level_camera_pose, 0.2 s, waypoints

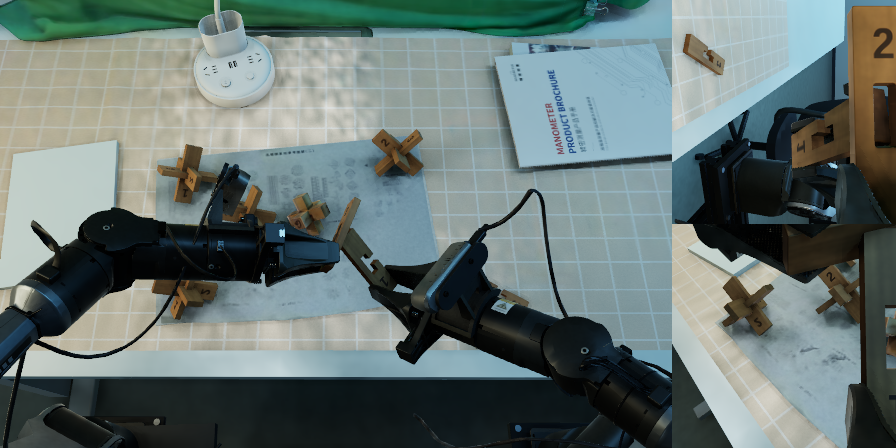R 57 659 200, -76 47 46, 58 16 80, 24. L -17 615 219, 94 32 8, 32 -95 -4, 24. Camera 855, 0 92 38, 100 0 0
R514665300424547546558516580024 L496654305594532508532405496024

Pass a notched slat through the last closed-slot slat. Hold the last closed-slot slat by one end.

R514663298427556539555515582000 L496653304595531506532405496000
